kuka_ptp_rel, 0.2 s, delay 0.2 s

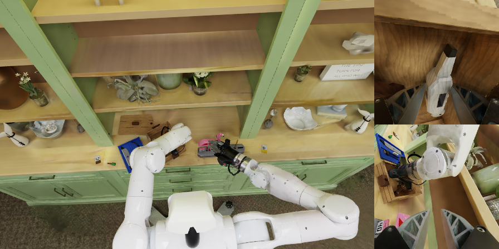R joints 88 -13 -121 -128 9 -14 -18, 444 -132 251, 69 69 -19, 41 -16 90, 19. L joints -12 -98 64 -57 -24 -2 -61, 556 152 24, 21 44 -87, -60 76 25, 34. Camera -85 4 1265, 54 -2 -84, -7 -100 -2

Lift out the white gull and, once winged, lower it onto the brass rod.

R: GRIP(19.9)
L: PTP_REL {A1 -3.76, A2 0.74, A3 -0.90, A4 -2.25, A5 -0.70, A6 -0.88, A7 -1.38}
L: GRIP(0.0)
